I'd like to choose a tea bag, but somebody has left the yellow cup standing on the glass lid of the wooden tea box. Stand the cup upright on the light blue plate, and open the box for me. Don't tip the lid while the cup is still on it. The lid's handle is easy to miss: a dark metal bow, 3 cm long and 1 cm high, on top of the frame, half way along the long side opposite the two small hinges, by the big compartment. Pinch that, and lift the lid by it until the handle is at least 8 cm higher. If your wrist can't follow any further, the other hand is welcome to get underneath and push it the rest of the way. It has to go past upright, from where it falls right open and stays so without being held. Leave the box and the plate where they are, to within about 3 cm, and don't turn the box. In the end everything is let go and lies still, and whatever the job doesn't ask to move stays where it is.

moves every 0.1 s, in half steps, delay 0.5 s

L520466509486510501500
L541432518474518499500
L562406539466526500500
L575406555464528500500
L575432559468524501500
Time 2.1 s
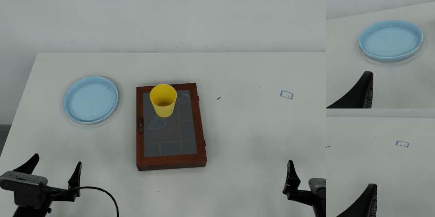C560 R579652295516533593599493486100 L429654302511534593598514483100

L571454557472520501500
L563468555474514503500
L544480538482510503500
L548488538482510503500
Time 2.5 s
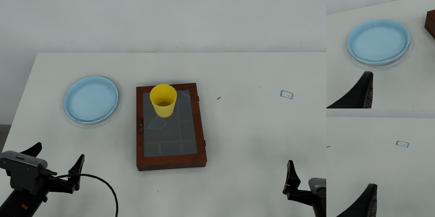C560 R579652295516533593599493486100 L436642307521550584594511469100

L556492543482512503500
L566492553480514505500
L550494538486510503500
L554502536486508503500
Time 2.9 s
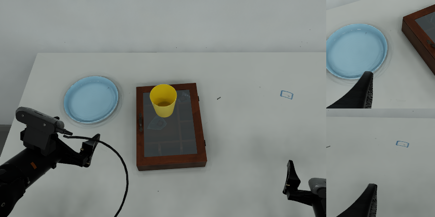C560 R579652295516533593599493486100 L446635315528561574591507459100

L562510537484510505500
L572510545482512505500
L552508534488508505500
L553514530488508505500
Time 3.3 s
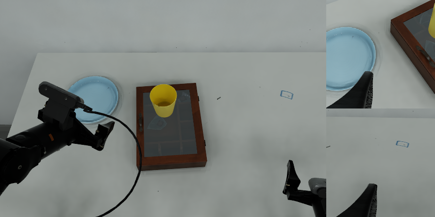C560 R579652295516533593599493486100 L454635323530569565588506453100

L561520531486508505500
L568524535484510505500
L553520528488508505500
L545520520490506504500
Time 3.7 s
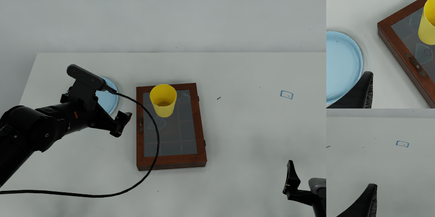C560 R579652295516533593599493486100 L464637329532576557585503448100

L543518514492506504500
L541518512494504502500
L535516510494504502500
L526512509496504502500
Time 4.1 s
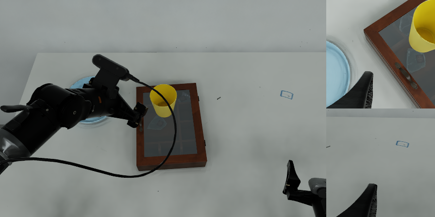C560 R579652295516533593599493486100 L474641336532582548582502443100

L522508509
L520506507496502502500
L520506505
L520506505496502502500
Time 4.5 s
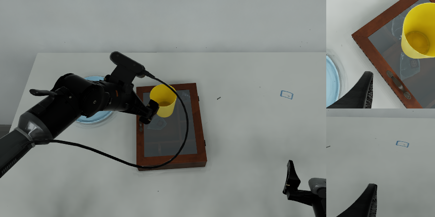C560 R579652295516533593599493486100 L479644338531584544581501441100

L520506505
L514502503
L510500502
L506498500
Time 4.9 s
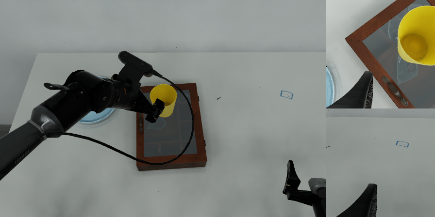C560 R579652295516533593599493486100 L483647339531586541580500440100

L506498500
L506498500
L506496500
L504498500
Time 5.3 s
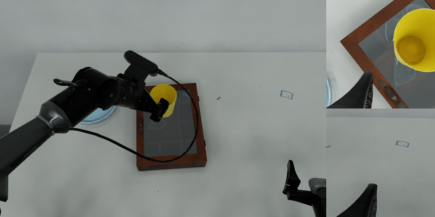C560 R579652295516533593599493486100 L484648340530586540580500440100

hold
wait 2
L513524513500502500500
L525546525
L531556531
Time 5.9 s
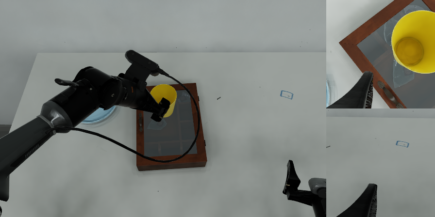C560 R579652295516533593599493486100 L485647340530586540580500439100

L531552531502504498500
L525540527
L521530523
L519524519
L517514515
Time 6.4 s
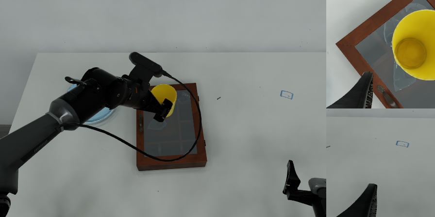C560 R579652295516533593599493486100 L487653342529587539579500439100

L515510511
L513508511
L512510509
L512510509
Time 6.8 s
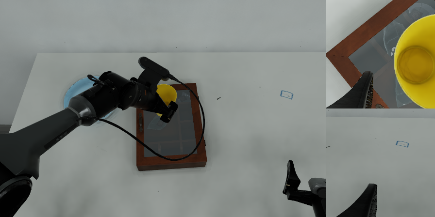C560 R579652295516533593599493486100 L490661346529588539579501438100

L513510511
L512510509
L510504508502500496495
L508498506502500496495
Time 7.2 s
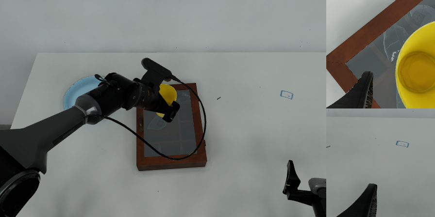C560 R579652295516533593599493486100 L491664347529587539579501438100

L506496504502500496491
L506494504502500496491
L506496502502500498491
L506496502502500498491
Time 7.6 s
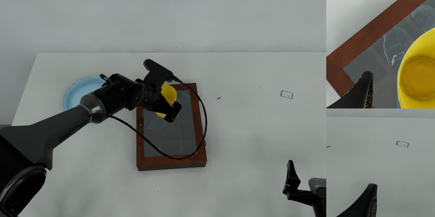C560 R579652295516533593599493486100 L492666348529587539578501438098

L504496502502500498491
L502498502502500498491
L500498502500500498491
L500500500500500500491
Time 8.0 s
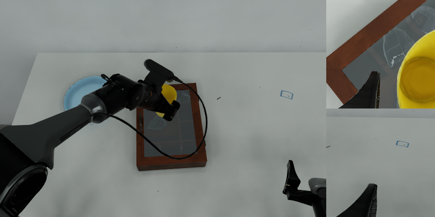C560 R579652295516533593599493486100 L493666348530587539579501438085

L498500500500500500491
L498500500500500500495
L498502500500500500495
L498500500500500500495
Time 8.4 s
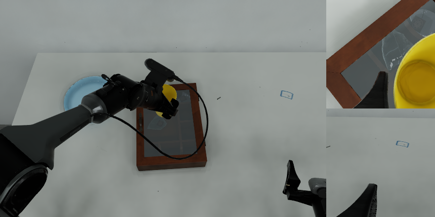C560 R579652295516533593599493486100 L493666349531587539578501438073

L498500500500500500505
hold
hold
R484476509490494508460 L496488500
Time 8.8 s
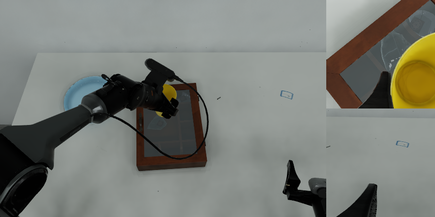C560 R579652295516533593599493486100 L494666349531587539578500438070

R471452519481486517460 L494474500
R471450519483488515460 L494472500
R463448528483486515460 L482462505500494500500
R459452534477486515467 L470458511500490500500
R458454536477488515483 L466458512500490500500
R452456542479490515500 L457462516502488500500
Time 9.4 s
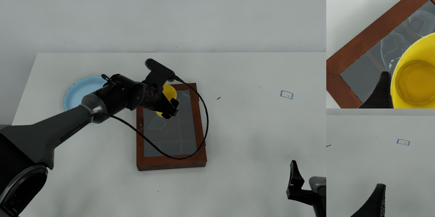C560 R577650296512539591599496488066 L493666348531587539578500437070

R446462548477492513500 L447466516502486500500
R444462555476492509500 L441470519502484502500
R442468555478494505500 L435478519500484502500
R438476555478494503500 L433486517500484502500
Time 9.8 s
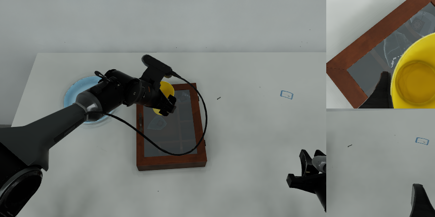C560 R571641301501550587600504497021 L491661349530587539580499440070

R434482553478494503500 L431490515498484502500
R458488536486496501500 L450494508498488502500
R454492534488496499500 L452496508498488502500
R442498537486496499500 L446496508498486502500
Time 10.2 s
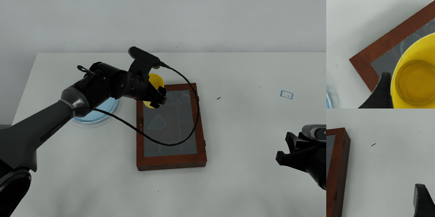C560 R562635309492561579599511501020 L483656352528586543584499446070

R428498543484496499500 L434498511498484502500
R451498532490498498500 L450498506500488502500
R451502528492498496500 L452498508500488502500
R441506529490498494500 L446498510500488502500
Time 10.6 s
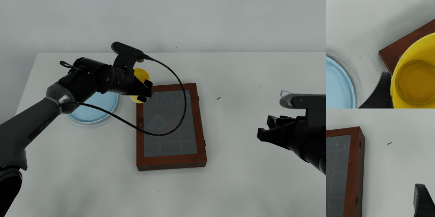C560 R553632316489568572599514503020 L475655355525586545588499453070

R428508535488498495500 L437498517500484502500
R449506526492498496500 L453498512500488502500
R449510520494498496500 L454500510500488502500
R439514521494498494500 L448502510500488502500
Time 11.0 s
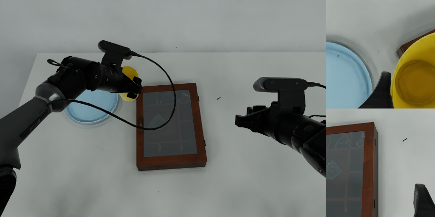C560 R543633322487574566599514503020 L467655357521586546591499459070

R423518524492498494500 L437504515500484502500
R447514518494500494500 L453502512502488502500
R449516514494500494500 L453504512502488502500
R441522513494500494500 L449508512502488502500
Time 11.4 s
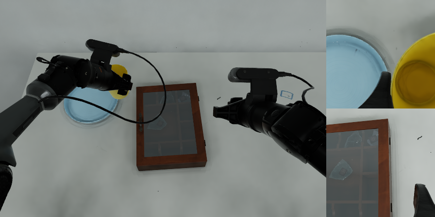C560 R533635326487578561599513504020 L459655360518587547594499466070

R427528513494498492500 L439512517500486502500
R448520510496498494500 L455510512500490502500
R448522506498500494500 L456518512500490502500
R440526505498500492500 L455524512500488502500
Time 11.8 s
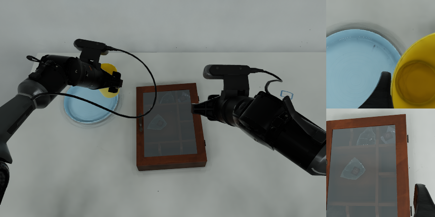C560 R522638329489581557599512503020 L452656362514587548596499472070

R426532503496500492500 L445532515498486502500
R450524502498498494500 L458524510498490500500
R452526500498500494500 L464528508498492502500
R444530497498500492500 L466534508500492500500
